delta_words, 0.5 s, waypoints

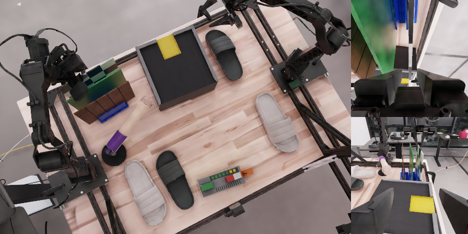R 119 1067 536, -84 28 -47, -49 0 87, 59. L -310 1137 360, 45 84 29, -54 0 84, 23. Camera 1386, 1 98 18, 100 -1 0

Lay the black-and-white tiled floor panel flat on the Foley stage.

R right 0 open 1 L right 5 down 42 away 6 tipaway 0 close 23
